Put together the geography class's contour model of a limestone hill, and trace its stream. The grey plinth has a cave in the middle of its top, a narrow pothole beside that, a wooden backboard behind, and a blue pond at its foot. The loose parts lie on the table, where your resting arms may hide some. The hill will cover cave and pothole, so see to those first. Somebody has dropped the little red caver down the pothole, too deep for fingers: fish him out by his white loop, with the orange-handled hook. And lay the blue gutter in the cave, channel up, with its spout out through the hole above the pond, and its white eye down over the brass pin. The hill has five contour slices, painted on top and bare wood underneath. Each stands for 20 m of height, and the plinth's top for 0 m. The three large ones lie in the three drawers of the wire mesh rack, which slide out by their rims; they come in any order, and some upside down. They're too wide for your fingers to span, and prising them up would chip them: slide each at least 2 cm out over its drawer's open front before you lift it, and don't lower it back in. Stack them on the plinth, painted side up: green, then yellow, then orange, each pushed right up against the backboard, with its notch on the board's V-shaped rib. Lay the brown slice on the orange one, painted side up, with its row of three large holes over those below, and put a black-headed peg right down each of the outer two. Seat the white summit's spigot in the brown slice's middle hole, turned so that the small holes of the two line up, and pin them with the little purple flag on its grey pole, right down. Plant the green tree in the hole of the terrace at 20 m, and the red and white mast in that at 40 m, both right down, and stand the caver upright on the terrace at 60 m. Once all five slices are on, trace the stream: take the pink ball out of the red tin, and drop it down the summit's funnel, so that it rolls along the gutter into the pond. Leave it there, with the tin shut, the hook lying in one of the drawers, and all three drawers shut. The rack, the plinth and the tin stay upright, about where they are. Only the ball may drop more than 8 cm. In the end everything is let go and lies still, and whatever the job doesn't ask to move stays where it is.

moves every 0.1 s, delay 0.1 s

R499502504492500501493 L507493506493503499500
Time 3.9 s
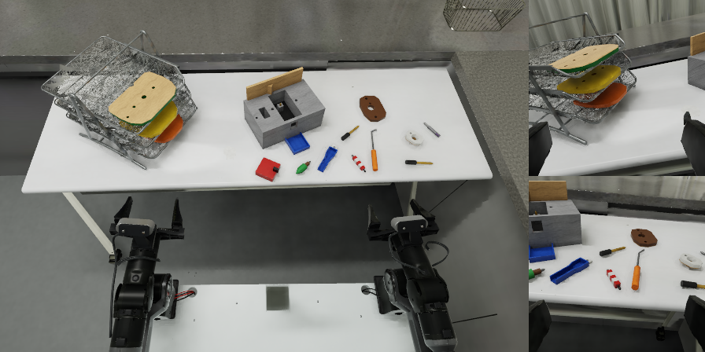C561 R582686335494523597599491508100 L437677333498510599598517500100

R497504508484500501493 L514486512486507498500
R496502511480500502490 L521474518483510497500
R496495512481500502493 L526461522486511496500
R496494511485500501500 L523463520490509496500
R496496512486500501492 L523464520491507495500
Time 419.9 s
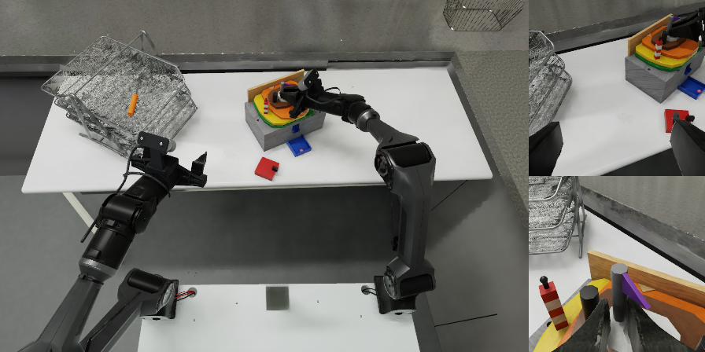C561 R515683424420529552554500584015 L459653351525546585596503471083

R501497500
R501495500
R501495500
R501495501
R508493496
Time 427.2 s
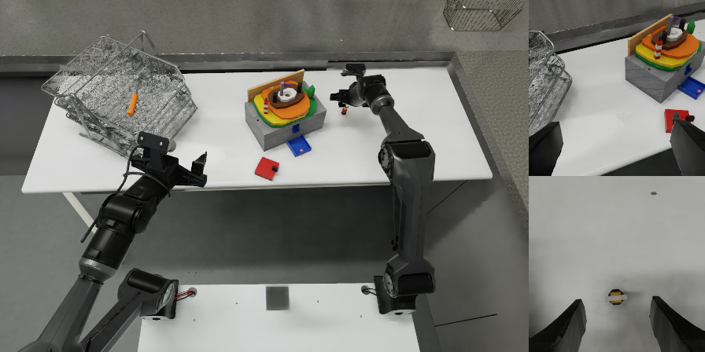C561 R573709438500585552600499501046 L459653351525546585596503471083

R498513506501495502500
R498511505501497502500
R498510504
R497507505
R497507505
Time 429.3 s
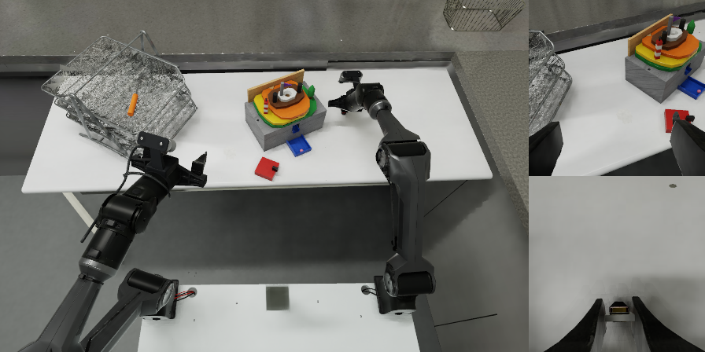C561 R573717441496585553600500507018 L459653351525546585596503471083

R500501499500500500492
hold
hold
hold
hold
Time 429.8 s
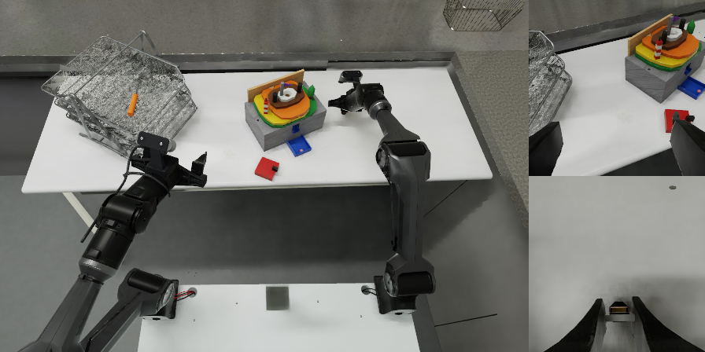C561 R573717441496584554600500507018 L459653351525546585596503471083

R500487498
R500474498
R495461490
R490450483500498500490
R482447474500497500490
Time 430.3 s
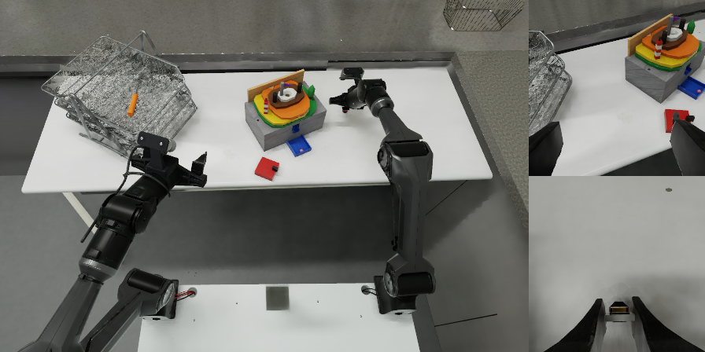C561 R573711439496585552600500507018 L459653351525546585596503471083

R475451467499496500490
R469457463499495500490
R466459463499494499490
R463462466499493499490
R460465468500492499490
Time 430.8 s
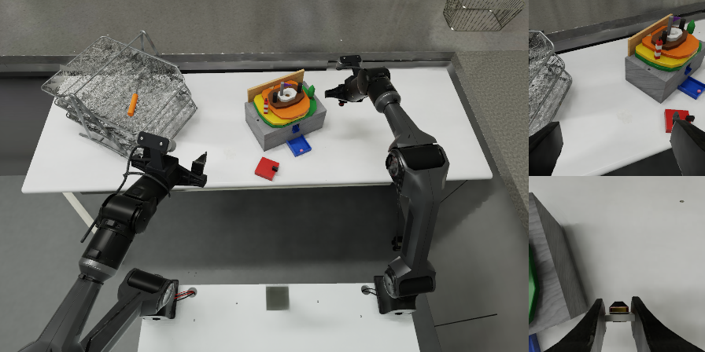C561 R562689427492584553599501514018 L459653351525546585596503471083

R460473473500492499490
R462480478499492499490
R465485482499493499490
R464490487499493499490
R460491491500493499490
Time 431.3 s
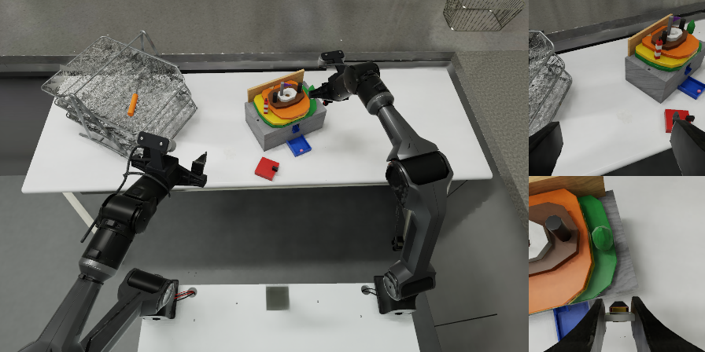C561 R546678416485584552597501526018 L459653351525546585596503471083

R460492494500493499490
R463501500499494499490
R468510504498496498490
R474516507498497498490
R478515506498498498490
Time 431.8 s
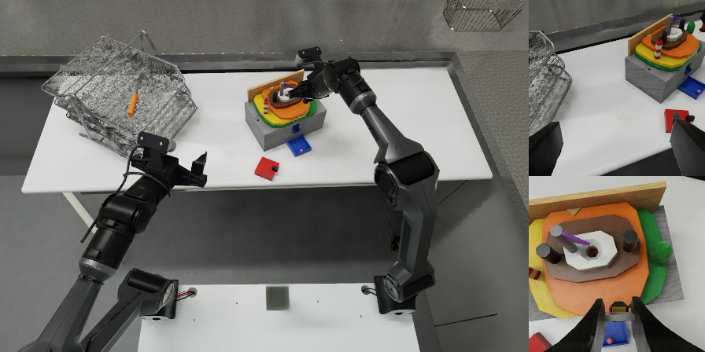C561 R531675415480583552594501534018 L459653351525546585596503471083

R483511506
R490508504
R495506502
R498504501
R499504501
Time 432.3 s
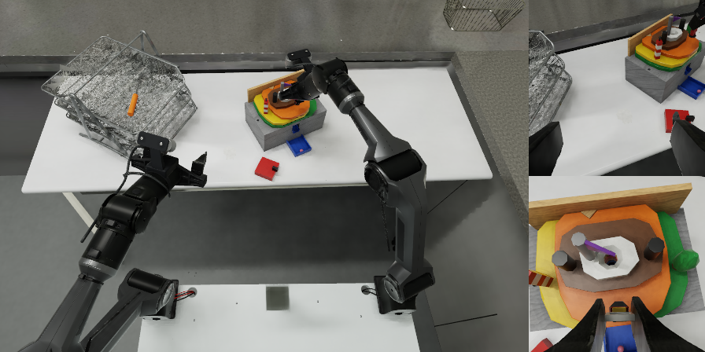C561 R526677416479584551593501536018 L459653351525546585596503471083

R499504501
R498504501
R499504501
R499502501
R500505501
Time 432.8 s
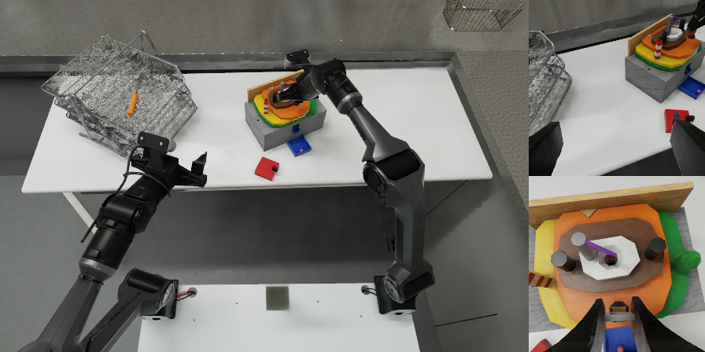C561 R526678416480584550593500536018 L459653351525546585596503471083

R500507500
R500509500
R499509501
R499508501
R499508501
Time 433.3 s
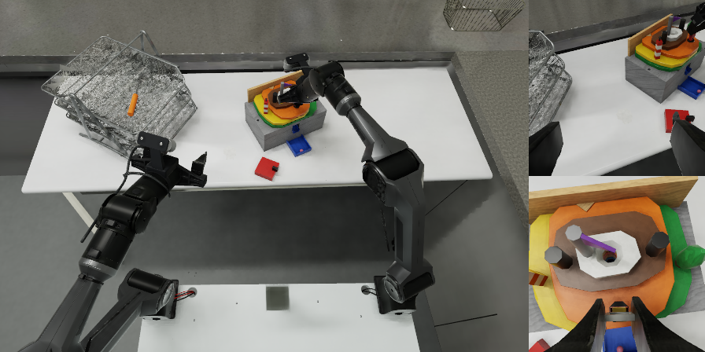C561 R526681416481585550593500536018 L459653351525546585596503471083

R499507501
R499504501
hold
hold
hold
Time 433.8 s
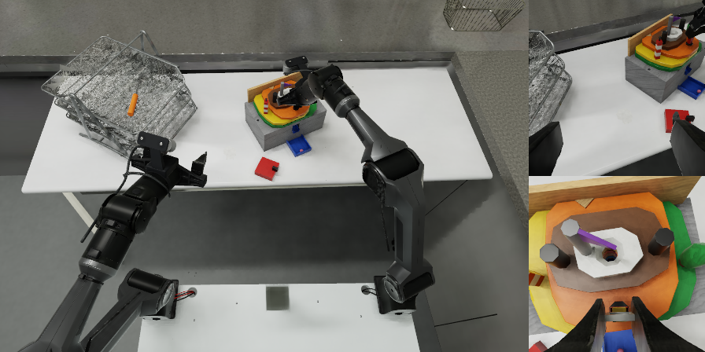C561 R526683416481585550593500536018 L459653351525546585596503471083

hold
hold
hold
R500498500
R500498500
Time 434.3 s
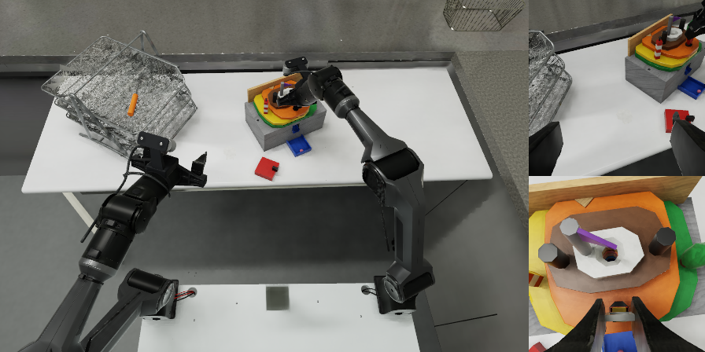C561 R526684416481585550593500536018 L459653351525546585596503471083

R500498500
R502499500
R503501500
R503503501501499501490
R503504501
R503505502
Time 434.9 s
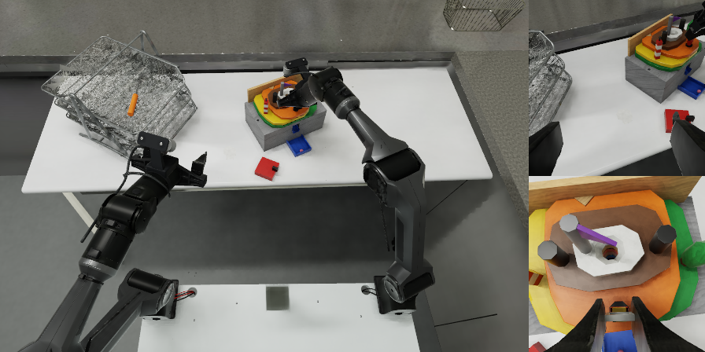C561 R526685416481584550593500536018 L459653351525546585596503471083

R503506502
R503504502
R503503501
R503503501
R503503501
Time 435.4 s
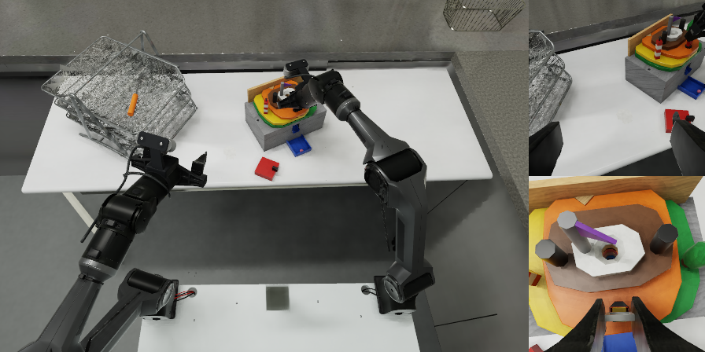C561 R526685416480583551593500536018 L459653351525546585596503471083

R503503501
R503503501
R503503501
R503503501
R502503501
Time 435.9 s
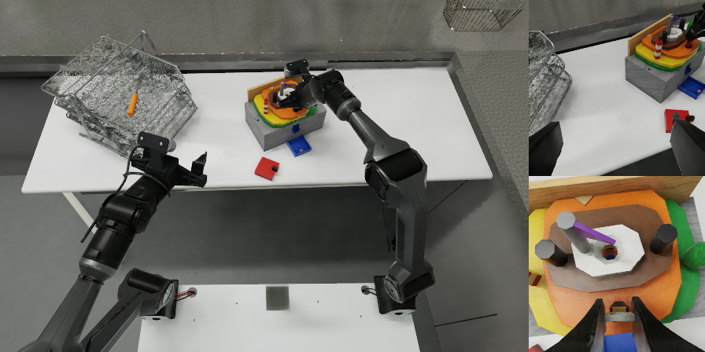C561 R526685416479583551593501536018 L459653351525546585596503471083

R502503500
R500503500
R500503499
R500502499
R500502500
R500502500
R500502499
hold
R500502500
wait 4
R500501500500500499514
R500501500500500499508
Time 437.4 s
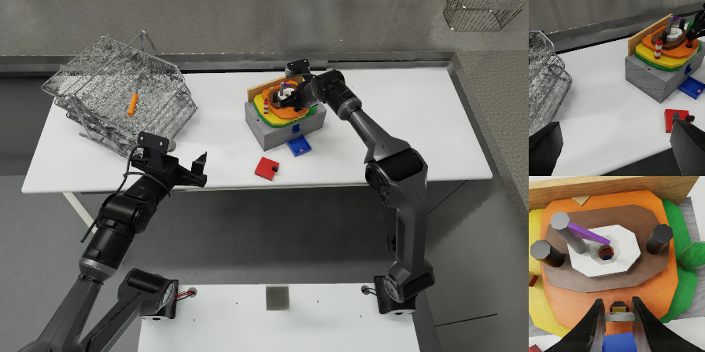C561 R527685417479583551593501536020 L459653351525546585596503471083

hold
R500496500
R499494500
R499494500
R499494500
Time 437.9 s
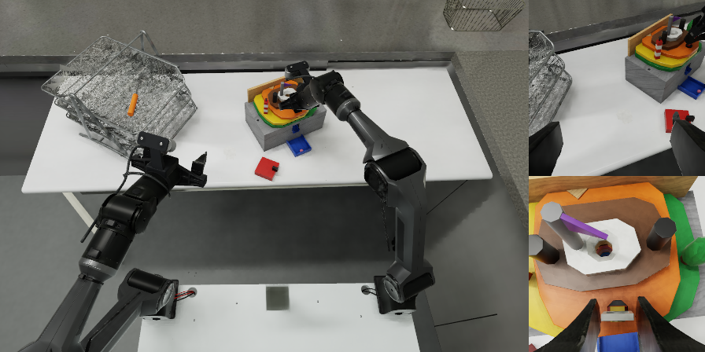C561 R527687416480584550593500536026 L459653351525546585596503471083

R499488498
R499481497
R500475496
R500472496
R500464494
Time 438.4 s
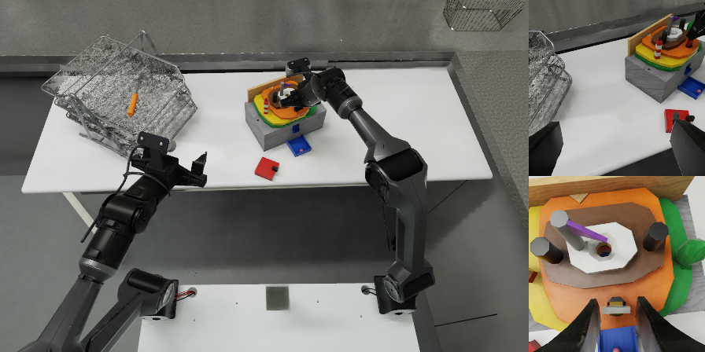C561 R527683416481584550593500536026 L459653351525546585596503471083

R501458492
R501468493
R500481495
R498493498
R497498500
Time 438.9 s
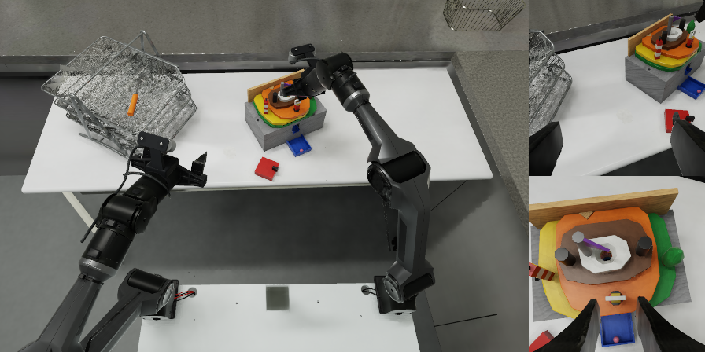C561 R528672414481584551593500536026 L459653351525546585596503471083

R497498500
R497499500
R498500500
hold
hold
hold
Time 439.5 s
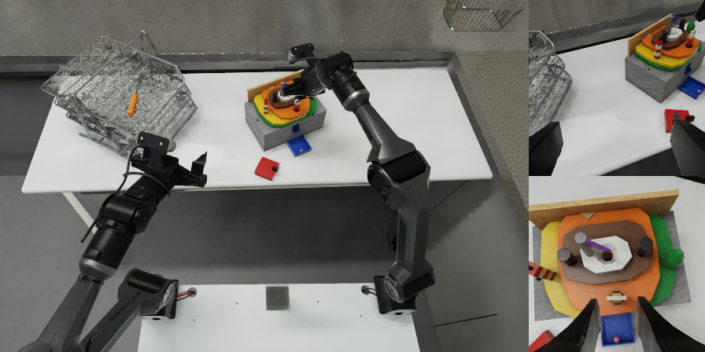C561 R528671414481584551593500536026 L459653351525546585596503471083

hold
hold
R507498488500500501512
R515495475500500500512
R518493472501501500506
R521490472503501501513
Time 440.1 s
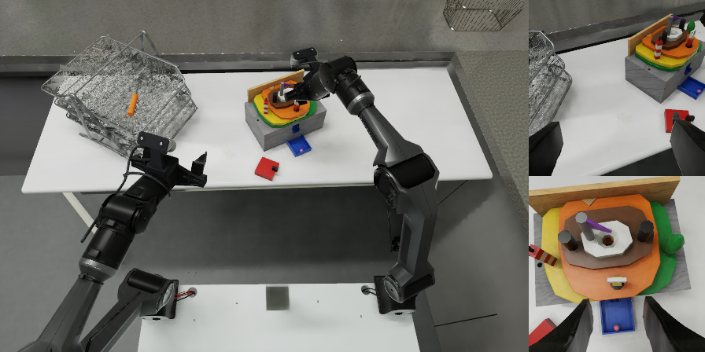C561 R530671409480585550593500537037 L459653351525546585596503471083

R524491471503501501512
R525493471503501501506
R525494470504502502513
R525495469505502502513
R524497471505502502506
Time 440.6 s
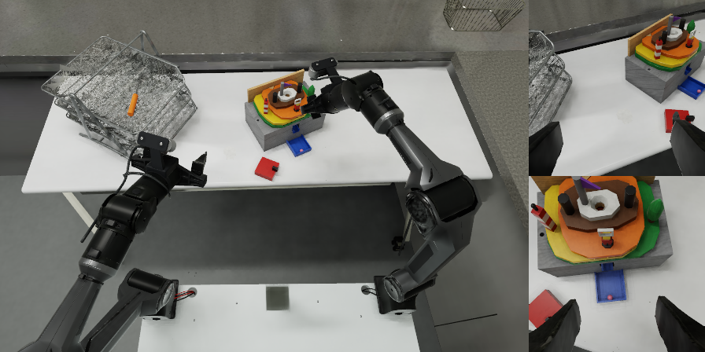C561 R539665395479582554593500536058 L459653351525546585596503471083

R523498471506502502513
R523499471507502502513
R523500473507502502506
R523499473508502503507
R523500473508503503506
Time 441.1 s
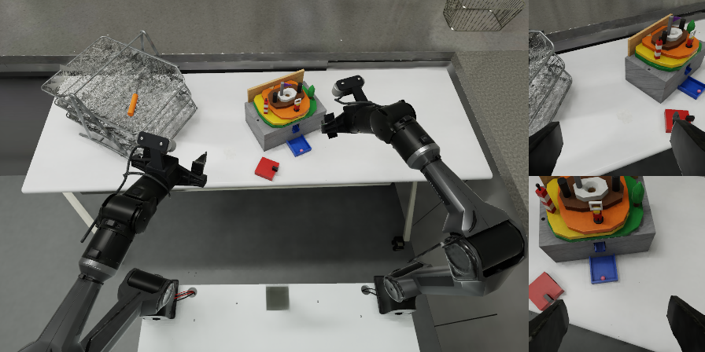C561 R549661380477575562594500535075 L459653351525546585596503471083

R522501474508503503500
R522501475510503503500
R521502477510503503500
R518502480510504503500
R513504489507503502500
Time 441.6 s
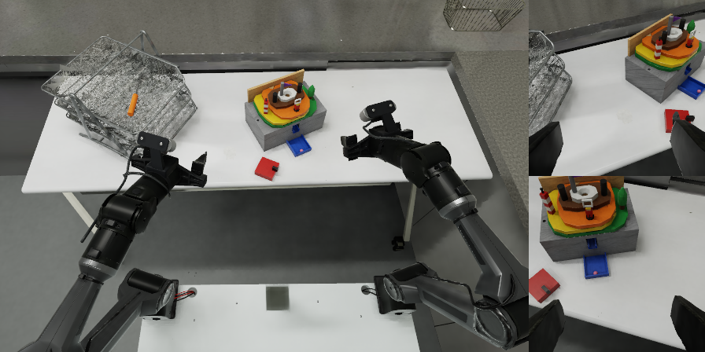C561 R559656365476563574595499532079 L459653351525546585596503471083

R511505493506503502500
R510506497505503501500
R508507498504503501500
R506508500503503501500
R506508503502503501500
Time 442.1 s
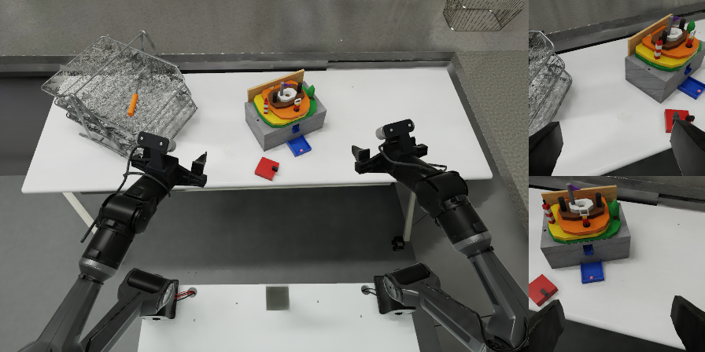C561 R563654357476553581596499530079 L459653351525546585596503471083

R505508504502502501500
R505508505
R504508505501502500500
R503508505501502501500
R502509508
